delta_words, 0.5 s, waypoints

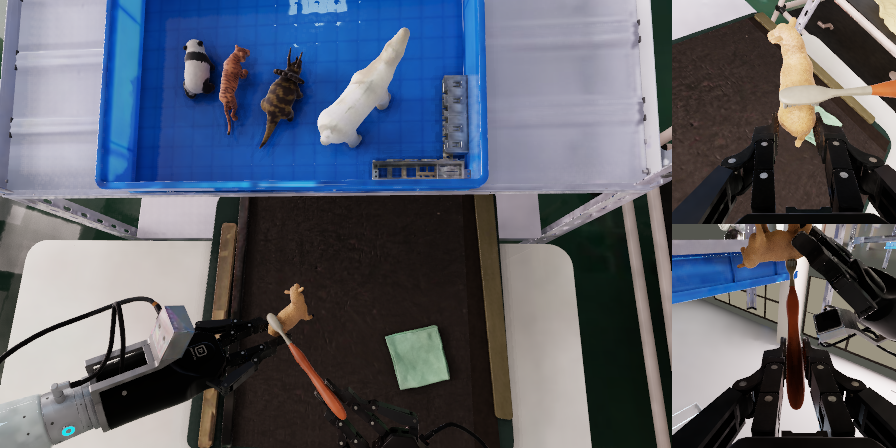R -67 560 -80, -72 -9 69, -70 8 -71, 13. L -150 635 -6, 79 51 36, 58 -40 -71, 28. Camera 895, -10 97 24, 99 10 0

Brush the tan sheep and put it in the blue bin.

R right 10 up 1 away 9 tipaway 0 close 13 L right 0 tipaway 0 close 28
